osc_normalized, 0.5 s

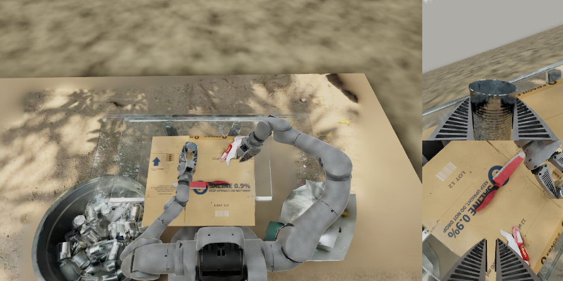R 531 -140 207, 4 27 -96, 78 60 20, 15. L 649 143 110, 98 -9 -18, -14 -94 -31, 70. Camera -100 27 1377, 54 -1 -84, -2 -100 0

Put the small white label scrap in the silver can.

[-0.004, 0.003, -0.001, 0.000, 0.000, 0.000, 0.75, 0.213, 0.328, -0.009, -0.223, 0.003, 0.102, 0.00]
